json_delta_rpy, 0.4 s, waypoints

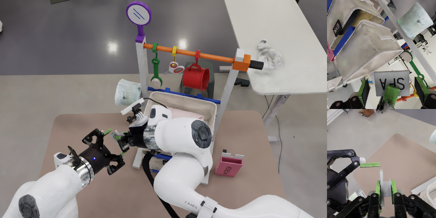R 388 128 473, 32 68 -65, 75 -61 -27, 21. L 381 145 461, 74 -44 -50, 66 61 43, 83. Camera 3 -10 1233, 55 0 -84, -1 -100 0

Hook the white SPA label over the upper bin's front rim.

{"right": {"position": {"x": 0.0, "y": -0.1, "z": -0.3}, "rotation": {"roll": 0.3, "pitch": 0.2, "yaw": 0.4}, "grip": 0.00}, "left": {"position": {"x": -34.1, "y": 30.7, "z": 24.0}, "rotation": {"roll": 0.3, "pitch": 0.7, "yaw": -0.4}, "grip": 0.95}}
